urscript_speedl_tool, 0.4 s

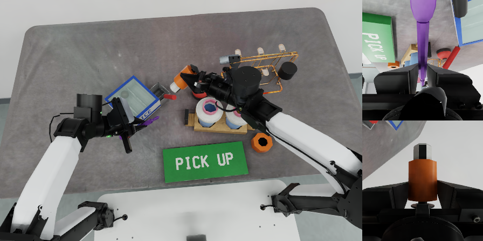R 12 542 339, -82 19 54, -47 -77 -44, 42. L -130 650 227, 68 68 28, -34 -5 94, 13. Camera 796, -1 94 35, 100 1 0

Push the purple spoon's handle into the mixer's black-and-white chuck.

speedl(in_tool([-0.001, 0.000, -0.001, 0.00, 0.00, 0.00]), a=5) # right
rq_move(177) # right
speedl(in_tool([-0.103, 0.091, 0.066, 0.16, -0.34, -0.30]), a=5) # left
rq_move(255) # left
